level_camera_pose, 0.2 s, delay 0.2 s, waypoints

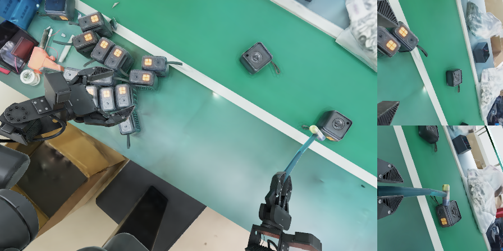R 309 639 -158, 44 48 76, 73 30 -61, 21. L -170 527 115, 70 59 41, 52 -2 -85, 108. Camera 749, -1 100 2, 100 1 0
R577660210544548576573530439021 L458632279570559541552498415108

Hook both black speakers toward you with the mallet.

R582667196548546575580513441000
